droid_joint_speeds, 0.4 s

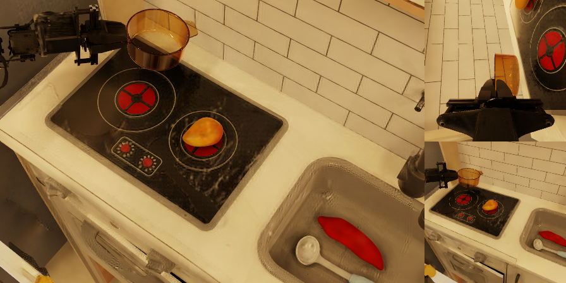R joints 53 47 -1 -83 80 47, 360 212 150, 80 -58 -19, -14 12 -98, 2. Camera 44 -179 689, 41 31 -86, 60 -80 0

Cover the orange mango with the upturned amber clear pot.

[-0.04, -0.24, 0.32, 0.03, -0.16, -0.81, 1.00]
